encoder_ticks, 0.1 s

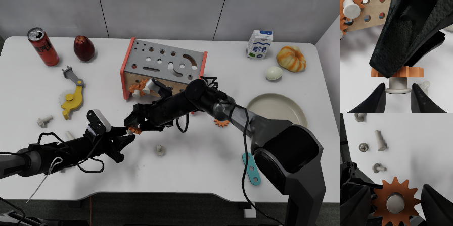R joints 37 119 -79 65 49 -13, 289 81 125, -12 77 -63, 4 -63 -77, 51. L joints -18 91 -19 49 -44 -34, 262 102 112, 48 -72 -50, -72 -65 23, 24. Camera -2 -5 851, 41 -1 -91, 3 -100 3
2472,3407,1152,2784,2610,1900,51,1840,3081,1828,2609,1546,1665,24

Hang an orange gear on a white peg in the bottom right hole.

2474,3409,1154,2788,2614,1892,9,1840,3081,1828,2609,1546,1665,0
